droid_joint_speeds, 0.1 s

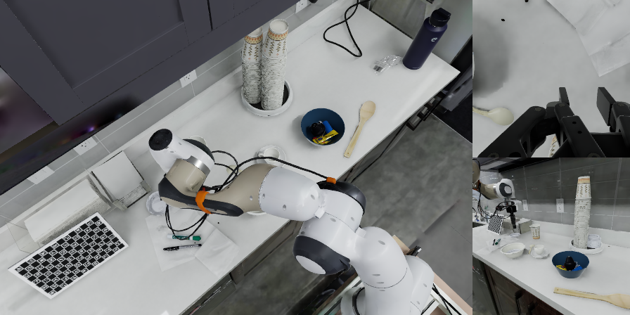R joints 14 34 6 -80 -7 110 59, 667 209 131, -6 -7 -100, 59 80 -9, 35. Camera 202 323 1241, 36 -25 -90, -63 -77 -5

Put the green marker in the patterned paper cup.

[0.07, 0.12, 0.11, 0.18, -0.10, -0.14, -0.53, 0.61]
